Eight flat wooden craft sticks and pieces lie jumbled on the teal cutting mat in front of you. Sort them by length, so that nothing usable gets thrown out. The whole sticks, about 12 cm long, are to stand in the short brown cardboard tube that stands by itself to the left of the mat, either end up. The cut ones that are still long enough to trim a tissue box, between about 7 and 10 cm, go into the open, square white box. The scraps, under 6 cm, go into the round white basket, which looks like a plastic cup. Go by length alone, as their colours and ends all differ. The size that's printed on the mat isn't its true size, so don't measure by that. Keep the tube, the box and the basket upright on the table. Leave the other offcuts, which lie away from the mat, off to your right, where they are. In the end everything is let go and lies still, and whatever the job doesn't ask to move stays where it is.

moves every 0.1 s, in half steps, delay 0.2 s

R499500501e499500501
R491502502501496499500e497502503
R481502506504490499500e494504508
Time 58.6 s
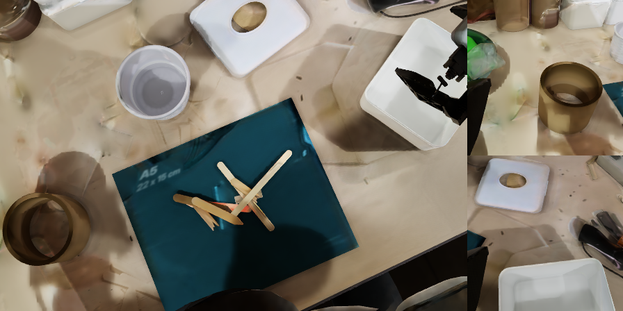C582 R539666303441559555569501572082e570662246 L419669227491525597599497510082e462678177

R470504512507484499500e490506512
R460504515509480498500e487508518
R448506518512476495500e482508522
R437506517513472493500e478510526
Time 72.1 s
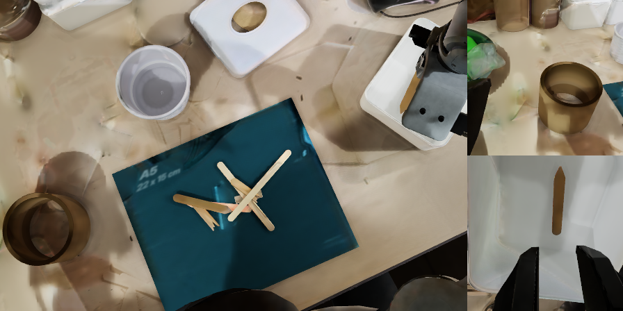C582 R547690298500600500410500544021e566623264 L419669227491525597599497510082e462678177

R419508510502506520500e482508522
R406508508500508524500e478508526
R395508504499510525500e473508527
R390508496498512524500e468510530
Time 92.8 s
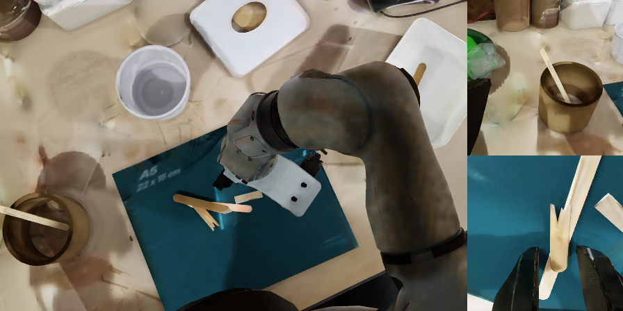C582 R492712274499600500440499420021e517627278 L419669227491525597599497510082e462678177

R501502499499526499500
R501502499499556499500
R499500496497550500500
R496498496499526501500
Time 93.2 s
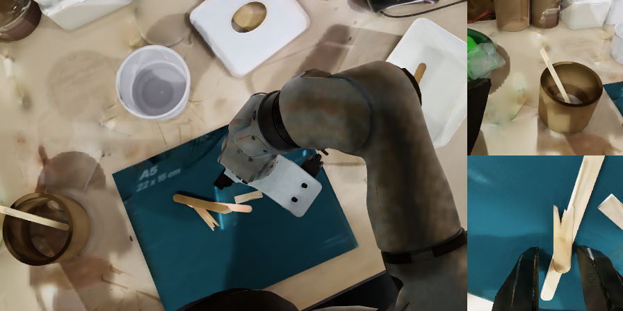C582 R492712275500600500431500428021e517627278 L419669227491525597599497510082e462678177

R499498496499508501500
hold
hold
hold
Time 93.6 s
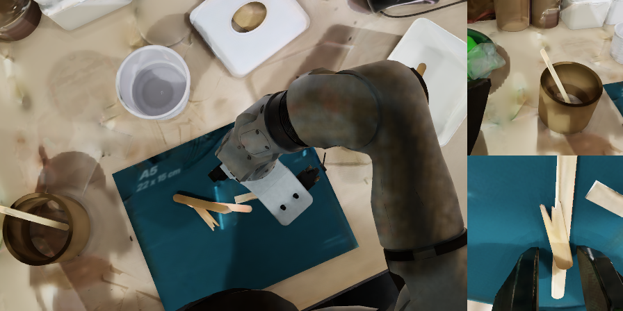C582 R492712275499600501423499436021e519628278 L419669227491525597599497510082e462678177

hold
hold
hold
R499502499500500500495
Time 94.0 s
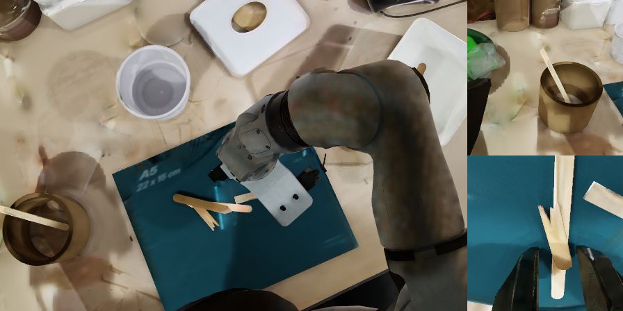C582 R492712274499600500422499437021e519628278 L419669227491525597599497510082e462678177

R499504499500500500495
R499502499501500499480
R499502499500498500483
R499500499500498500490
R499500499500498500490
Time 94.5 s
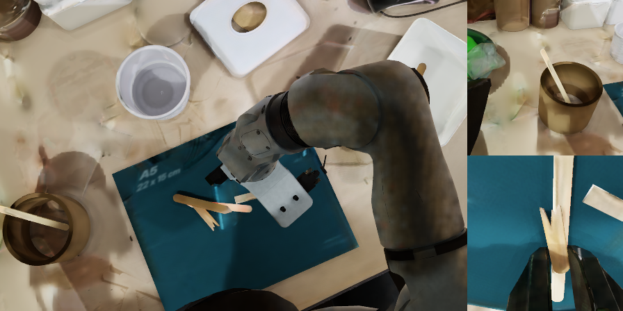C582 R492712274499600500422499437011e519628278 L419669227491525597599497510082e462678177

R499500499500498500490
R499482499
R500462500
R500438500
R502428496
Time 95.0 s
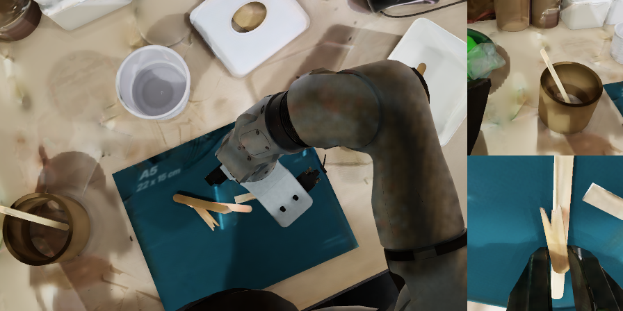C582 R491708275498600501423499437011e520625278 L419669227491525597599497510082e462678177

R500450494
R502480493
R502496496
R499498499
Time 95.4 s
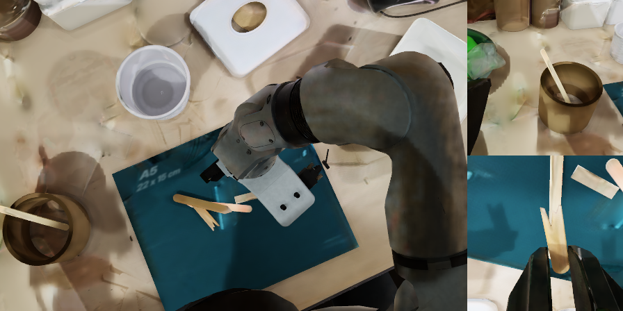C582 R492701274499600500423499436011e522619277 L419669227491525597599497510082e462678177

hold
R497498503
R497498503
R478492520507502507490
